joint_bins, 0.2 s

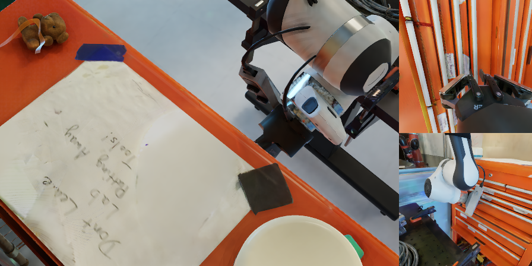R joints 24 47 -9 -122 -160 128 92, 642 96 94, 91 -5 -41, -41 2 -91, 27. Camera 871 305 874, -31 -35 -88, -75 67 0

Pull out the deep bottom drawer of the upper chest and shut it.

128 129 128 129 128 129 128 79
